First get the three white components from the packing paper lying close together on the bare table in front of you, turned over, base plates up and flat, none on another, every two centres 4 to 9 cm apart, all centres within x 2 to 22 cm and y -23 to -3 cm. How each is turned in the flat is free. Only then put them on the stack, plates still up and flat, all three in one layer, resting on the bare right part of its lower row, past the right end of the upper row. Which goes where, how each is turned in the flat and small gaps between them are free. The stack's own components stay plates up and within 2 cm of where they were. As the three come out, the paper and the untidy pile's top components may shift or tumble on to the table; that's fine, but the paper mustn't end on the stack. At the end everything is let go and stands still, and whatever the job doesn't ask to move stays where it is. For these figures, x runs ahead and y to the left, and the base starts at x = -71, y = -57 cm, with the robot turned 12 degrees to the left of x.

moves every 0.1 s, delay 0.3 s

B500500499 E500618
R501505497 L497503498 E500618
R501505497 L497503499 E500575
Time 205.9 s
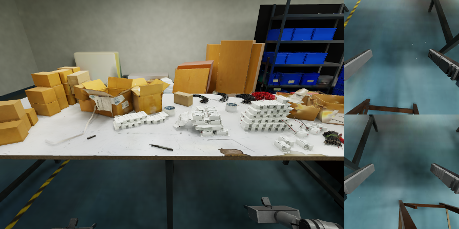C525 R596684382499569573600500501092e602642255 L398695367497567574600502503092e397644238 E500530

R500504498 L498502499 E500520
R500502499 L498502499
L498502499
R499501490499499500483 L503496499
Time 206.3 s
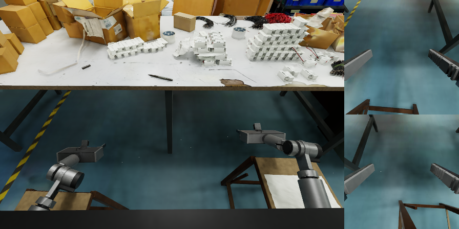C548 R598676378499569573600500501092e603634251 L399687363497567574600502503092e398636235 E500548

R499500482498499500483 L508491498499501500500
R486491476496498499491 L516483498497504501500
R472481472495497499500 L522476497496505501500
R459472476494495499500 L529467497496507500500
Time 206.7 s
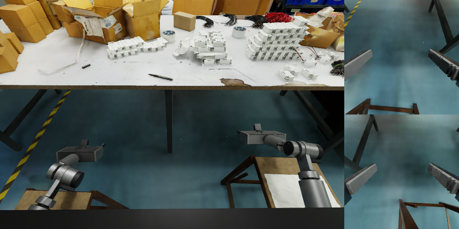C549 R597676374498570572600500502078e603634250 L400685363497568574600502503092e398636236 E500548

R452467481492494499500 L534463496494509501500
R449462485491494499500 L535461496493511501500
R449463485491494498500 L536460496493511501500
R448462486491494498500 L536460496493511501500
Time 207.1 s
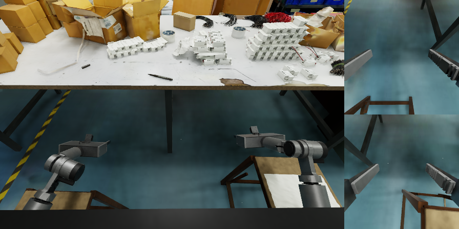C549 R582666364496577564600499508076e597634251 L413672361503573568600503492092e398636242 E500548

R448462487490494499500 L536459497493512501500
R448462488491493499500 L535460497493511501500
R448462487492493499500 L534460497493510501500
R451464488492495499500 L531465498494509501500
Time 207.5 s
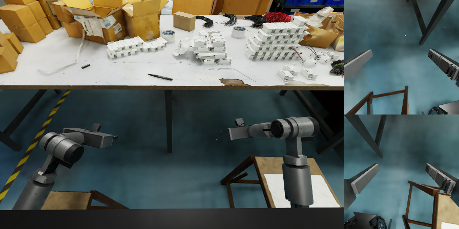C549 R561650357493585552599498517076e585629267 L428656359513580558597503475092e400632258 E500548

R455467489493495499500 L527469499496507500500
R463473491495496499500 L521476498497505500500
R470477493497497499500 L517479498498504501500
R479485495 L512486498
